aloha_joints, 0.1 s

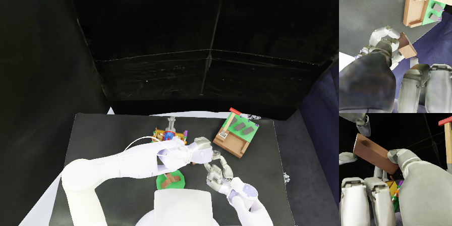R joints -20 -40 92 125 64 -26 -22, 409 -176 259, 89 14 43, 1 -96 29, 21, tips -38 -89 192, -37 -118 193, -18 -81 94, 4 -77 91, 19 -89 78. L joints 104 -25 -11 103 -128 1 4, 407 -148 303, 44 -35 -83, 8 -90 42, 37, tips -45 78 196, -43 124 195, -19 77 97, 5 76 97, 19 85 80. Camera 75 38 1285, 47 -2 -88, -2 -100 1
[1.823, -0.436, -0.191, 1.798, -2.232, 0.019, 0.072, 0.39, -0.045, 0.078, 0.196, -0.043, 0.124, 0.195, -0.019, 0.077, 0.097, 0.005, 0.076, 0.097, 0.019, 0.085, 0.080, -0.340, -0.706, 1.607, 2.188, 1.113, -0.459, -0.384, 0.23, -0.038, -0.089, 0.192, -0.037, -0.118, 0.193, -0.018, -0.081, 0.094, 0.004, -0.077, 0.091, 0.019, -0.089, 0.078]

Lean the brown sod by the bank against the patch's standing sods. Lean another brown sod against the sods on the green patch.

[1.818, -0.429, -0.194, 1.788, -2.236, 0.013, 0.071, 0.42, -0.045, 0.079, 0.195, -0.043, 0.124, 0.195, -0.019, 0.077, 0.097, 0.005, 0.076, 0.097, 0.019, 0.085, 0.080, -0.340, -0.706, 1.607, 2.188, 1.113, -0.459, -0.384, 0.04, -0.038, -0.089, 0.192, -0.037, -0.118, 0.193, -0.018, -0.081, 0.094, 0.004, -0.077, 0.091, 0.019, -0.089, 0.078]
